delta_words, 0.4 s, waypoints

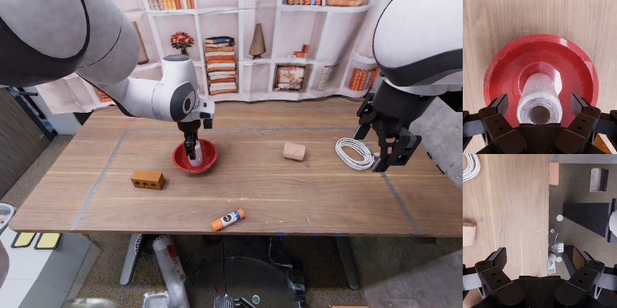R 277 324 309, 0 100 0, -2 0 -100, 85. L -141 560 554, 0 100 0, 1 0 -100, 80. Camera 638, -1 73 68, 100 1 0

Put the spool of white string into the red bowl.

L up 27 near 1 open 5
